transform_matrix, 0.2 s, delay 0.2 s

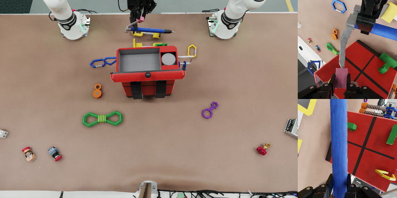R 126 -74 202, 91 5 -41, 37 36 86, 29. L 174 -30 334, 67 -30 -68, -28 74 -61, 23. Camera 863 31 1039, -33 -2 -94, -1 100 -2
right matrix: -0.191 0.365 0.911 0.126 0.932 0.360 0.051 -0.074 -0.309 0.859 -0.409 0.202; gripper: 0.029
left matrix: -0.688 -0.283 0.668 0.174 -0.598 0.743 -0.301 -0.030 -0.412 -0.606 -0.681 0.334; gripper: 0.023

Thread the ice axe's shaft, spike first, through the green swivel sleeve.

right matrix: -0.190 0.366 0.911 0.126 0.932 0.360 0.050 -0.074 -0.309 0.858 -0.410 0.202; gripper: 0.000
left matrix: -0.683 -0.285 0.673 0.177 -0.600 0.743 -0.295 -0.029 -0.416 -0.605 -0.679 0.334; gripper: 0.000
